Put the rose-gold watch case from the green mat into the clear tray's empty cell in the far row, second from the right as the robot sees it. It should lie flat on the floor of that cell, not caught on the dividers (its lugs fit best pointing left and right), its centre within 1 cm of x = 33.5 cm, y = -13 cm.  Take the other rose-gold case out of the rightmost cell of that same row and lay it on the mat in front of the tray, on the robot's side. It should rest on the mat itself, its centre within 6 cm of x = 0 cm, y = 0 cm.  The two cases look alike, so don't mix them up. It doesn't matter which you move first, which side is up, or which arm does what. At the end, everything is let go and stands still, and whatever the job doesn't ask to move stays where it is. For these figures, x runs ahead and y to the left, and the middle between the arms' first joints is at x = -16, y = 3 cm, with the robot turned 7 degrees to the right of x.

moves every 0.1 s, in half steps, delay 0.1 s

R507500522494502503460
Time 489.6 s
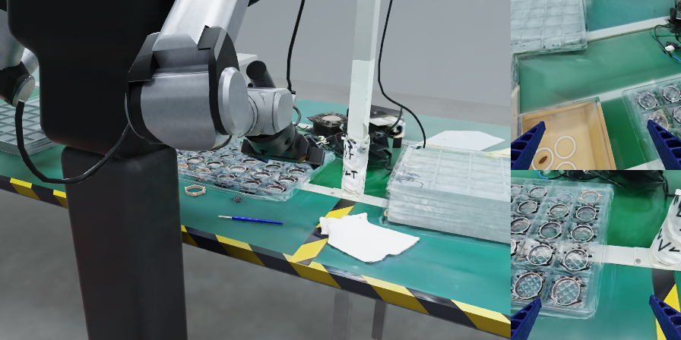C524 R515608508527559576594501466104e475546399 L420579615555559559573500432104e357563522

R514500542487506507460
R522492566487508507460
R523494571485508508460
R522490570487506507460e573574593
R524494569486508509467e591560598
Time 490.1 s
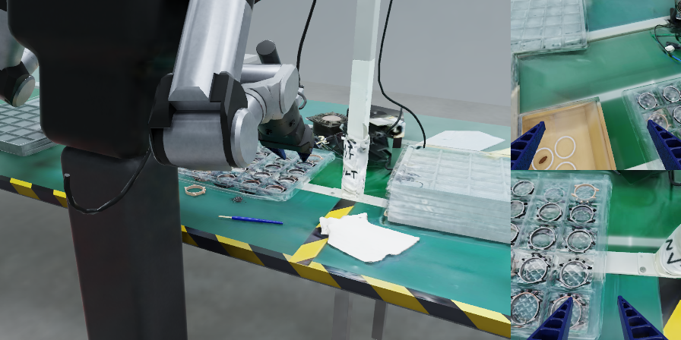C524 R519609521526571565591503459028e481561417 L420579615555559559573500432104e357563522

R524498569483506507482
R523494571485506508493
R527498569484508509500e578520618
R530500571484508509500e587502617
R532498567483506507500
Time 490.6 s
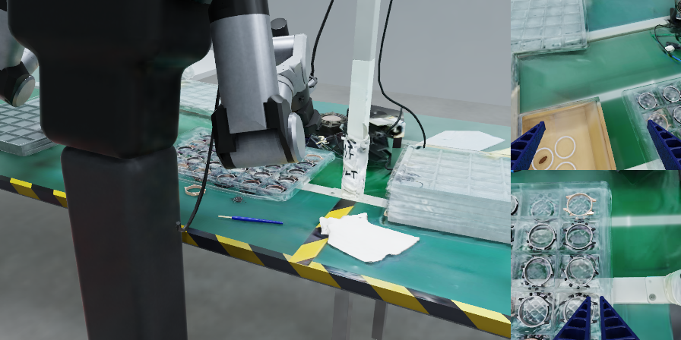C524 R525609537524583550588504453010e500570445 L420579615555559559573500432104e357563522

R532502564482508508500
R532506564481510510500e559470606
R531506562482508508500e564458597
R534512559480508508500
R529522556482508508500
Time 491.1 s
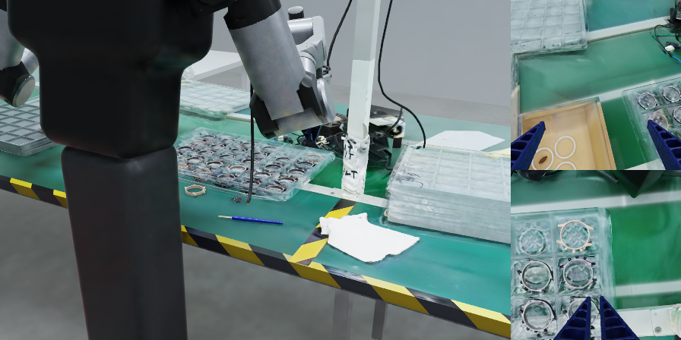C524 R533611553520592533584502446010e514564471 L420579615555559559573500432104e357563522

R524522549485508508500
R513512527490504506500e528464542
R508512523493502505500e529466531
R514518521492502502500
R509516521492504502500
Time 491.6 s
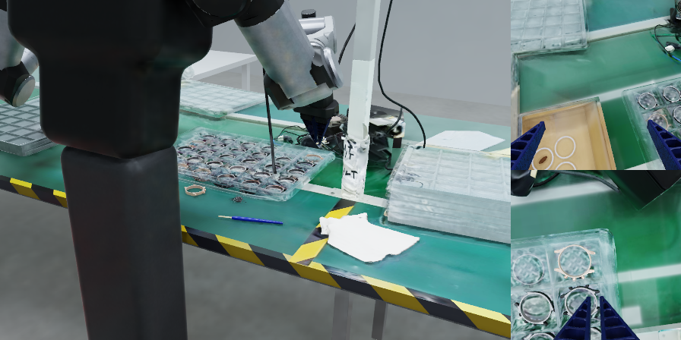C524 R537616562516596524581501442010e518555485 L420579615555559559573500432104e357563522

R507514517494504503500
R506510514494502503500
R503510511e511480517
R502508510e512486507
R506508506
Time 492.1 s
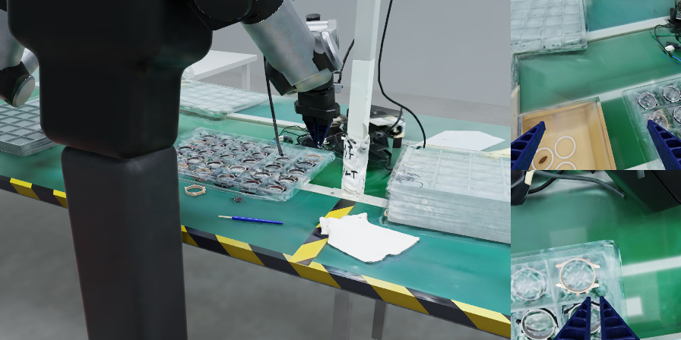C524 R538619565514597519580500440010e519549492 L420579615555559559573500432104e357563522

R503506506
R502506508
R502506510
R500504504
hold
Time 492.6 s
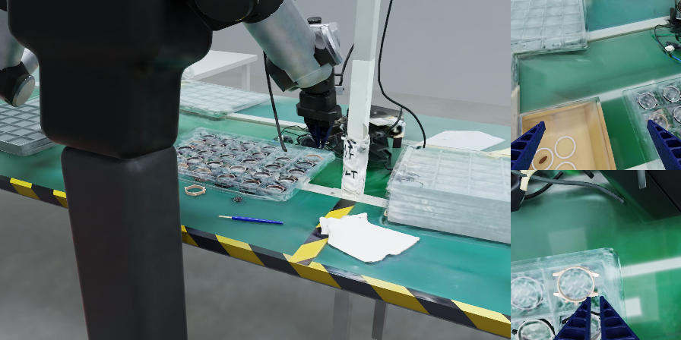C524 R539620567515597519580500440010e519548494 L420579615555559559573500432104e357563522

hold
hold
R497516501500502500500
R497532501500506500500
R499536497500506500500
R500532496
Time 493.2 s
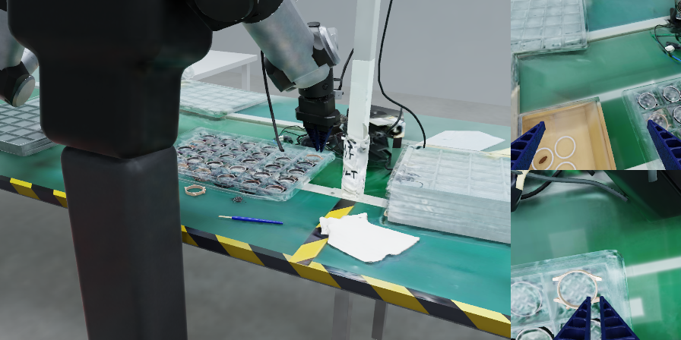C524 R539625567515597520579500438010e518548494 L420579615555559559573500432104e357563522

R500524496
R499520497
R501514498
R502510501e507492504
R502506501500502500490e508492502
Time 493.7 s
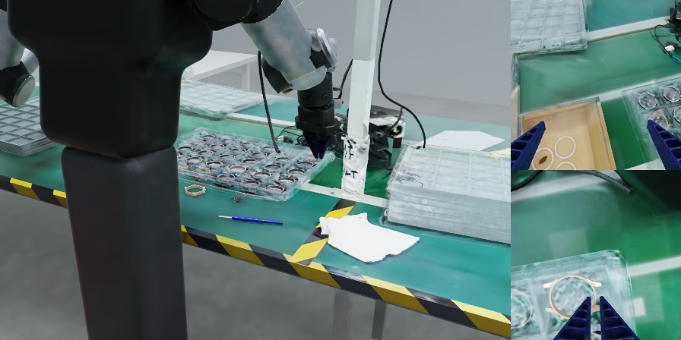C524 R538630567514597519578501438010e517549494 L420579615555559559573500432104e357563522

R504500500499502497490
hold
hold
hold
R502492501
R502486501
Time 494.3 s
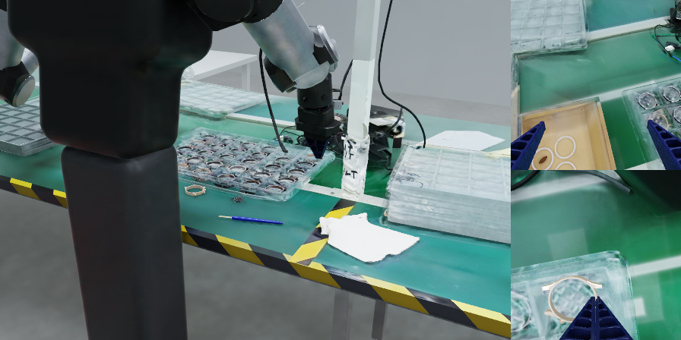C524 R539630566516597519578500437003e518548494 L420579615555559559573500432104e357563522

R502466501
R502450501
R501466503
R501490503
hold
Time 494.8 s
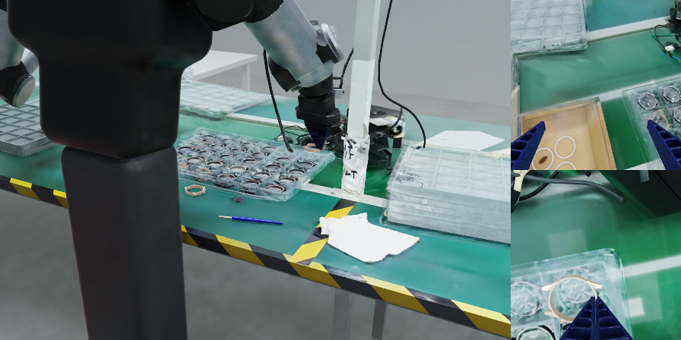C524 R539622567516597519578499437003e519548493 L420579615555559559573500432104e357563522

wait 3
R482490486
R468482471499502502498
R456486459
R452488454499504502498
R448490452
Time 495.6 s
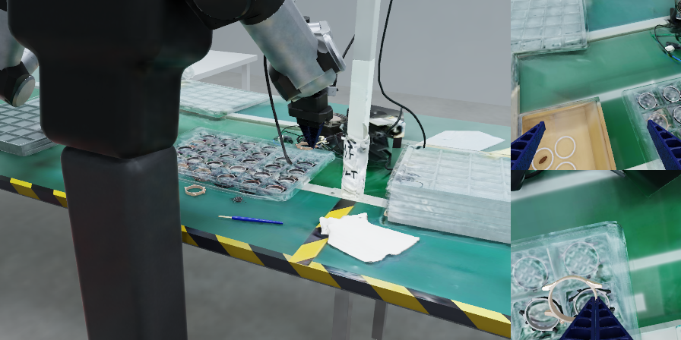C524 R531619559515597518576500435003e520552487 L420579615555559559573500432104e357563522

R450496453499504502498e508518464
R447502451496504503498e509514466
R448502449495502502498
R445502450496502503498
R445504450499504502498
